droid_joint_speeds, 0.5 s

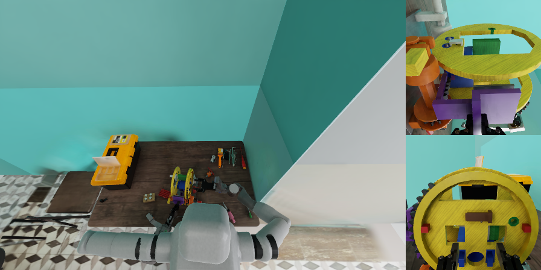R joints 30 42 -64 -94 46 -18 34, 366 61 157, 14 99 3, 99 -14 0, 52. L joints -22 78 112 -134 -148 -52 -63, 246 168 141, 92 -39 -2, 2 -1 100, 10. Camera -48 -1 1192, 64 1 -77, 0 -100 -1

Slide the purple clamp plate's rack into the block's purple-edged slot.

[0.00, 0.00, 0.00, 0.00, 0.00, 0.00, 0.00, 0.25, 0.27, 0.02, -0.33, 0.00, 0.09, 0.05, 0.11, 1.00]
